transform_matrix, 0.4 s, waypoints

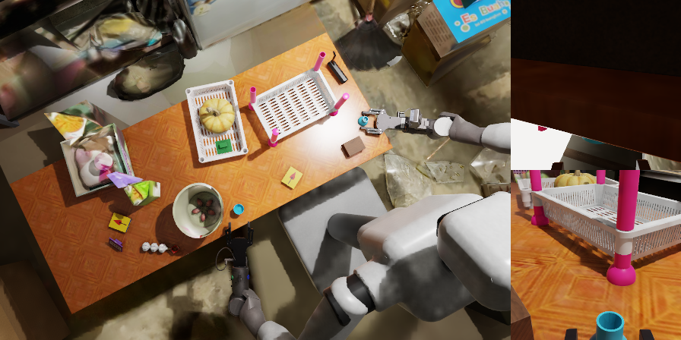R 361 -174 13, 57 81 -14, 82 -57 0, 49. L 234 399 40, 90 -44 0, 44 90 1, 57. Camera 280 312 1258, 8 -4 -100, -46 -89 0
right matrix: 0.078 0.821 0.566 0.361 0.116 -0.571 0.813 -0.174 0.990 0.002 -0.140 0.013; gripper: 0.049
left matrix: 0.005 0.438 0.899 0.234 0.003 0.899 -0.438 0.399 -1.000 0.005 0.003 0.040; gripper: 0.057

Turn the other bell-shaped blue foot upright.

right gripper: 0.050
left matrix: 0.005 0.437 0.900 0.280 0.003 0.900 -0.437 0.377 -1.000 0.005 0.003 0.032; gripper: 0.056
